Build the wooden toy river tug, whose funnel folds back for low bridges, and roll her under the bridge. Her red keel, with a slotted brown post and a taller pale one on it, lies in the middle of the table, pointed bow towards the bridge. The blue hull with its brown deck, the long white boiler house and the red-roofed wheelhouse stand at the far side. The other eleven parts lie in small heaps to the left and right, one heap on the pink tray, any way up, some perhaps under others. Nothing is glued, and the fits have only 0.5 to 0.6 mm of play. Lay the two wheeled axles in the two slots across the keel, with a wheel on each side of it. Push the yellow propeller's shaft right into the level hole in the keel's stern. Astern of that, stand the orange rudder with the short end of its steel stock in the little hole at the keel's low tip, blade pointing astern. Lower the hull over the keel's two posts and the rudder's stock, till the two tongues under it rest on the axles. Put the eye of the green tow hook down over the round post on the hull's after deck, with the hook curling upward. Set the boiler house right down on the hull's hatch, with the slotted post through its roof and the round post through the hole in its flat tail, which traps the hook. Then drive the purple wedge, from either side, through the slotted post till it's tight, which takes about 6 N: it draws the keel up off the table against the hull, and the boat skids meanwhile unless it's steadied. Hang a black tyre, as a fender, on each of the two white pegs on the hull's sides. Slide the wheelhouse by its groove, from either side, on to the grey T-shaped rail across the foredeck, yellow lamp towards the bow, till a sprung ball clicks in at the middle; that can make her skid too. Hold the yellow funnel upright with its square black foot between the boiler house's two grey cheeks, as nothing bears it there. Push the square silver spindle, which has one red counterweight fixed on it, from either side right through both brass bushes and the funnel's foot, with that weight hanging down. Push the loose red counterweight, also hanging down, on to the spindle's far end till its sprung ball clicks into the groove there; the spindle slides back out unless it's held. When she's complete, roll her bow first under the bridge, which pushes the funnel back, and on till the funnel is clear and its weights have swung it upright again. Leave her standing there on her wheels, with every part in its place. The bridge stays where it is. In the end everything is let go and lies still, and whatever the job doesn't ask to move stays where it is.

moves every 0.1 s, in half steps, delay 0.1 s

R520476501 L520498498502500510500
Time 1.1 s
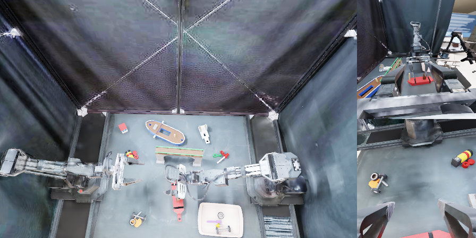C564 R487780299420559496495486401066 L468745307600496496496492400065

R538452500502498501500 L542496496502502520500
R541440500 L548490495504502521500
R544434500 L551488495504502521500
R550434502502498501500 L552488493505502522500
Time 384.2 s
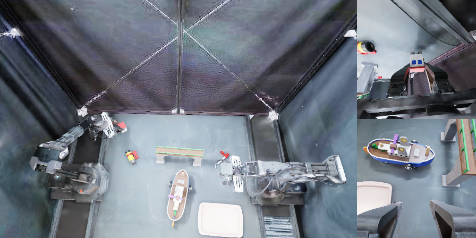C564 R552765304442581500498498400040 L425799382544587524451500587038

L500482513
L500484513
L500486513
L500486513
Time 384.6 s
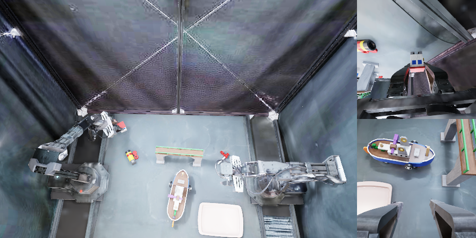C564 R552765304442581500498498400040 L425797382544587524452500588038

L500490510
L499494507
L499498504
L497498503
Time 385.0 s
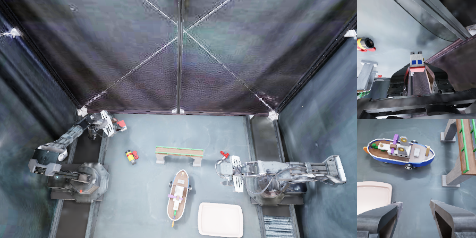C564 R552765304442581500498498400040 L425796383544586526452498588038

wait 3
R487510507500510497500 L498470509508498499490
R473518514500520497500 L496440515518494497490
R469520513501520498500 L495434516521494496490
R460520509503518503467 L493430515523494498490
R452520508505520504467 L493424515524492496490
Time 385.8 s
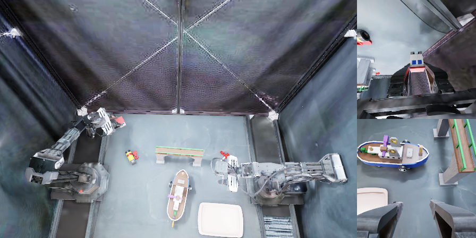C564 R548768307444582506486497401033 L425786385545582535449491586038

R448522507503520505481 L494418513527492496490
R463514504505512504500 L497444510518494497490
R463520501503512505500 L502444507518496497490
R456530498502516507500 L503436505518498497490
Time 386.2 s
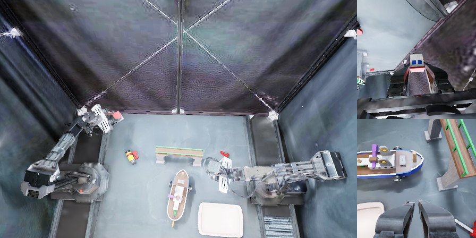C564 R541773308444582514473498404004 L424774386545576548445481581038

R448538494502516507500 L509420505524498496490
R464526494502508504500 L509446502517500495490
R467530494503506503500 L518446497517504495490
R465542495502510501500 L525438492517504495490
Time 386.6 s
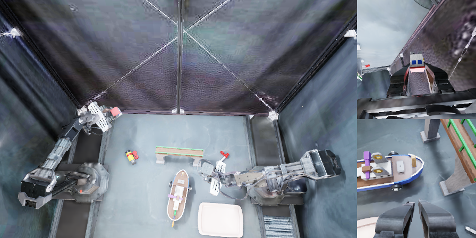C564 R534779308444581519464497407004 L425763387546568557443474578038

R462554490500510500500 L532424490521506494490
R475534493 L525448492514504496490
R478534495501504498500 L527454489512506494490
R477542497501506498500 L536448481513510493490
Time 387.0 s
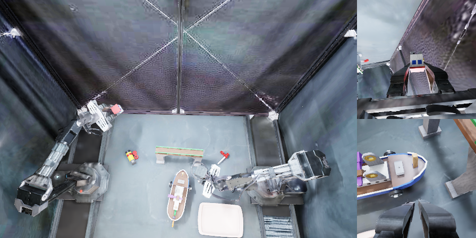C564 R529789307447582523457497410004 L429752384550561562443468576038

R475554496500506497500 L547438474516512493490
R483532496 L535458482511510496490
R491508498 L539466477508512496490
R496494499 L545466470507514495490
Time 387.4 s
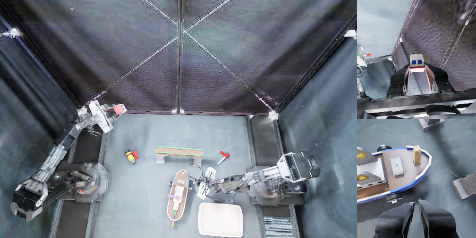C564 R526797307450583524454498411004 L435743380556554563447465577038

R498492499 L560458458508520493490
R498492499 L544472471507514495490
R494494501 L544480468504514495490
R489500501 L550482461503518497490
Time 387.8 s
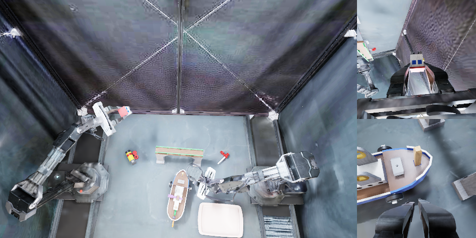C564 R525797307450583524454498411004 L442737373563549560452464580038

R487504503 L563480448503524497490
R491506505 L546486465503518497490
R492506507 L544492461500518497490
R490508510 L549492455500520497490
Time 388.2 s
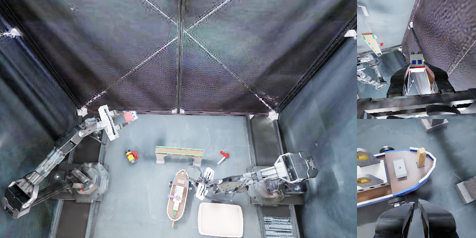C564 R524798306449583523455498411004 L450734366571547553461464585038

R487510510 L561492441498524496490
R491506511 L545494460498518499490
R495500509 L541500459497516500490
R499498507 L546508452496518502490
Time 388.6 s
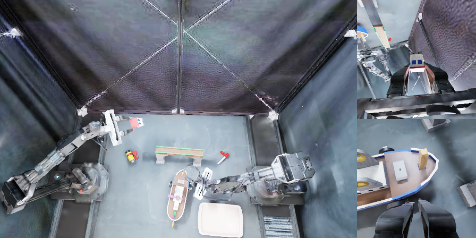C564 R522800306449583523456498410004 L458733357577546544470466589038

R499498507 L559512437495526503490
R499498507 L544510456496520502490
R499498507 L540514457495516503490
R501496506 L543522450493518505490
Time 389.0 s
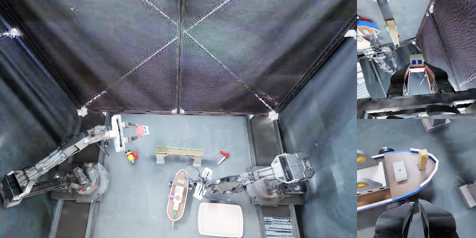C564 R522800307449583523455498410004 L465734348581548533481469593038

L553526435492524507490
L541518453496518505490
L538524456495514506490
L542532451492516509490
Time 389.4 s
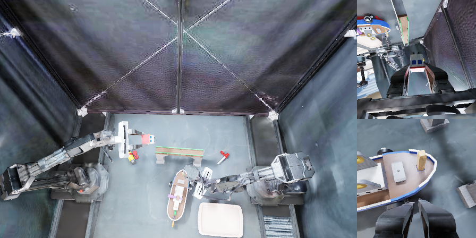C564 R522800307449583524455498411004 L471737338583551522492472596038

L546540440491520511490
L535530456494514508490
L533536460494512511490
L537546458494512513490
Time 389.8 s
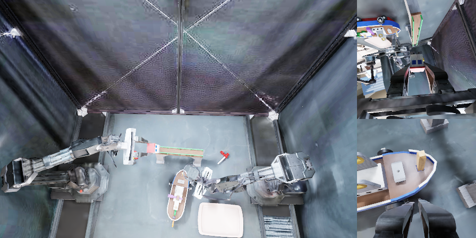C564 R522800307449583524455498411004 L477742330582556512502477597037

L543556447492514517490
L531540461494512511490
L529544464496510512490
L532554467495508516490
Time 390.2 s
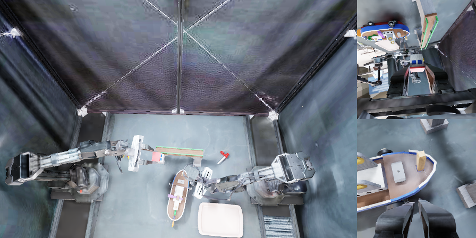C564 R522800307449582524455498411004 L482750322578563504510482598038

L536566455493510518490
L528548466496508512490
L525550472496506515490
L529562474496506517490
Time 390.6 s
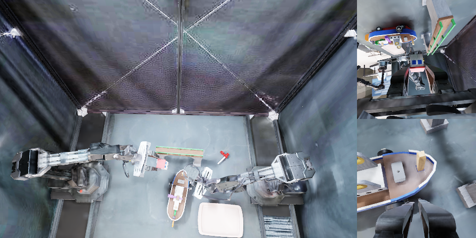C564 R522800307449582524455498411004 L486758316572569498516487598038

L531574468494506521490
L523552475496504515490
L525554479497502513490
L529564480497502516490
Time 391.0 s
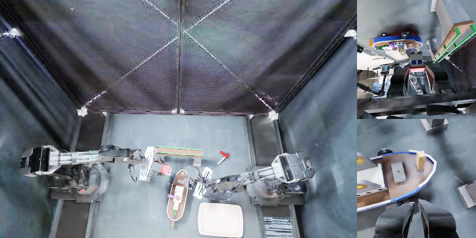C564 R522800307449582524455498411004 L490768312564576494519492598037

L530570478496502517490
L524554480499502514490
L518546487498502512490
L517540488500502510490
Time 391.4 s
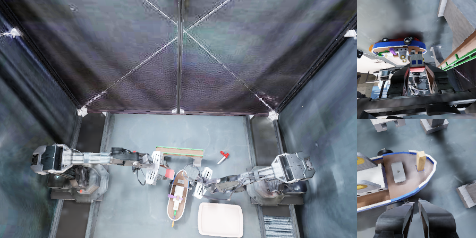C564 R522800307449582524455498411004 L495778310557582492520495598037

L515538491498502509490
L512532489499502507490
L510526490
L510522490499502504490
